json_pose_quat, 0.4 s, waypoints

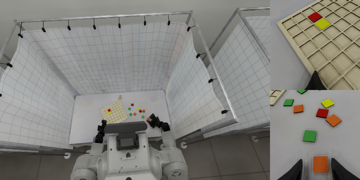R 360 -189 27, 54 58 -61, 68 -73 -10, 43. L 358 239 19, 78 -13 -62, -24 -96 -11, 0. Camera 37 -30 1355, 44 -3 -90, -7 -100 0
{"right": {"position": [0.360, -0.189, 0.027], "rotation": [0.204, -0.843, -0.307, -0.392], "gripper": 0.043}, "left": {"position": [0.358, 0.239, 0.019], "rotation": [0.005, 0.889, -0.135, 0.437], "gripper": 0.000}}

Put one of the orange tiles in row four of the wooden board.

{"right": {"position": [0.366, -0.190, 0.020], "rotation": [0.202, -0.843, -0.307, -0.394], "gripper": 0.038}, "left": {"position": [0.357, 0.239, 0.019]}}
